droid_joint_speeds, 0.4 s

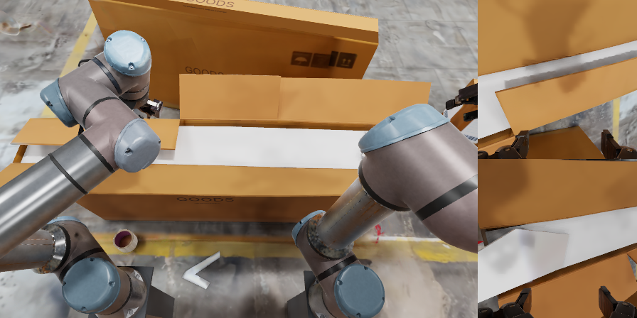R joints 28 -84 81 -70 -64 -57, 438 -607 956, 27 44 -86, 9 87 48, 77. L joints 47 -111 110 -90 -63 -30, 426 264 949, 34 31 -89, 14 92 37, 81. Camera -89 -29 1567, 51 1 -86, 2 -100 1

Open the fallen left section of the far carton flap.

[-0.20, 0.90, -0.89, 0.64, 0.06, -0.11, 0.14, -0.39, 0.44, -0.06, 0.30, 0.21, -0.30, 0.12]
